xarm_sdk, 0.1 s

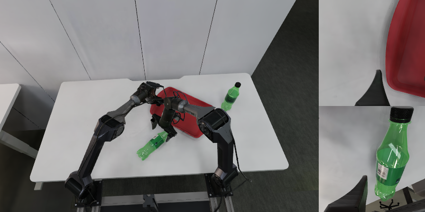R 258 -53 97, -26 28 -93, -76 -65 2, 99. L 476 -19 82, 31 -11 -95, -36 -93 -1, 66. Camera -145 -34 987, 55 -2 -84, -7 -100 -2
right.set_servo_cartesian([257.8, -53.0, 97.3, 178.9, 22.2, -50.0])
right.set_gripper_position(844)
left.set_servo_cartesian([476.2, -19.4, 81.6, -179.6, -19.0, -21.0])
left.set_gripper_position(565)

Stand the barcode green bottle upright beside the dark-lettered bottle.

right.set_servo_cartesian([249.4, -41.6, 65.2, 179.3, 23.1, -50.0])
right.set_gripper_position(845)
left.set_gripper_position(561)
